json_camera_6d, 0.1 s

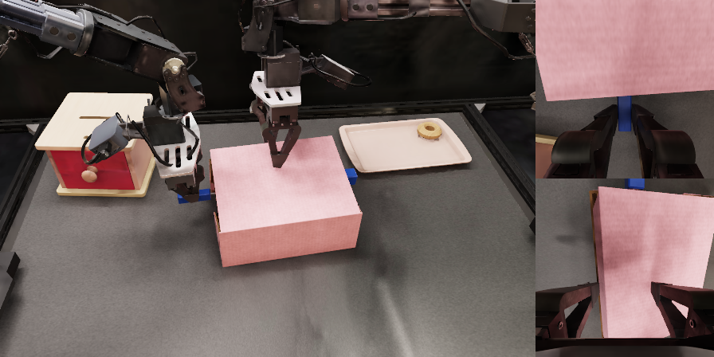R 9 -42 673, 4 86 51, 16 50 -85, 59. L -116 21 666, 0 73 68, 17 67 -72, 14. Camera 530, 0 -73 -69
{"right": {"position": [0.009, -0.042, 0.673], "rotation": [0.986, -0.115, 0.123, 0.164, 0.497, -0.852], "gripper": 0.059}, "left": {"position": [-0.116, 0.021, 0.666], "rotation": [0.986, -0.113, 0.124, 0.168, 0.674, -0.720], "gripper": 0.014}}

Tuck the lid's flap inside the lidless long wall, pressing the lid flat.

{"right": {"position": [0.008, -0.036, 0.667], "rotation": [0.984, -0.124, 0.131, 0.176, 0.494, -0.852], "gripper": 0.060}, "left": {"position": [-0.117, 0.021, 0.666], "rotation": [0.986, -0.113, 0.124, 0.168, 0.674, -0.720], "gripper": 0.000}}
